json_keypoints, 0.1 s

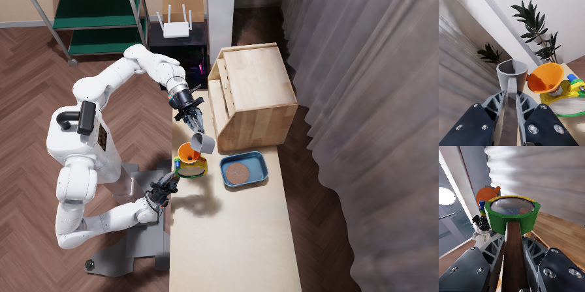R 327 -101 251, 66 42 62, 68 1 -73, 24. L 452 -33 510, 37 -89 -27, -73 -10 -67, 14. Camera 472 -586 1431, 5 46 -89, 100 -9 1
{"right": {"points": [247.6, -151.8, 176.7, 312.1, -101.1, 267.0, 342.0, -100.8, 234.9]}, "left": {"points": [407.4, 73.7, 542.5, 439.2, -34.6, 498.3, 464.0, -31.3, 521.1]}}

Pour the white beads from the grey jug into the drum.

{"right": {"points": [247.5, -151.6, 176.5, 320.2, -100.9, 258.1, 333.8, -100.8, 243.4]}, "left": {"points": [409.7, 74.7, 539.4, 448.5, -33.9, 504.7, 462.1, -31.9, 519.3]}}
